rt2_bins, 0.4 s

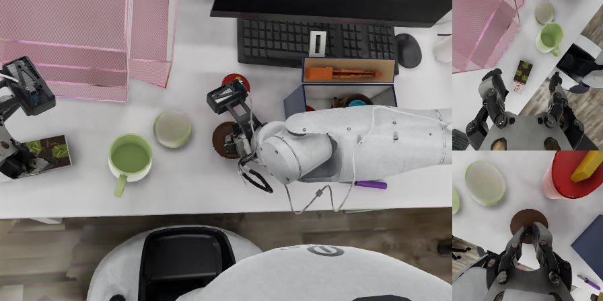R 351 -30 53, 31 18 -93, 50 -87 0, 15. L 310 327 200, 29 -45 -84, -82 -57 2, 88. Camera 151 189 851, 20 -24 -95, -4 -97 24

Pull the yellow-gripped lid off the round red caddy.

0 131 104 167 128 128 128 255 136 106 133 134 136 142 68
